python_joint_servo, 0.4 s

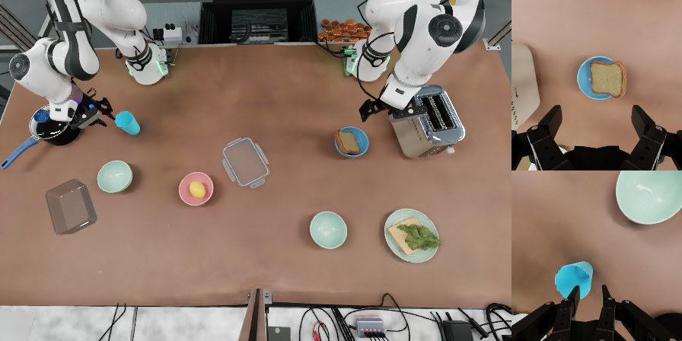R joints -14 -17 -1 -159 6 135 -55, 334 -595 141, -9 10 -99, 60 -79 -14, 38. L joints 11 -23 -27 -141 -11 121 -19, 410 407 273, 0 1 -100, 17 -99 -1, 88. Camera 859 21 1038, -32 -2 -95, 0 100 -2
right.servo_j([-0.241, -0.305, -0.015, -2.773, 0.102, 2.348, -0.969])
right.gripper.move(0.038)
left.servo_j([0.189, -0.394, -0.468, -2.463, -0.192, 2.106, -0.337])
left.gripper.move(0.088)

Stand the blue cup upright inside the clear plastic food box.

right.servo_j([-0.231, -0.324, -0.019, -2.799, 0.121, 2.363, -0.945])
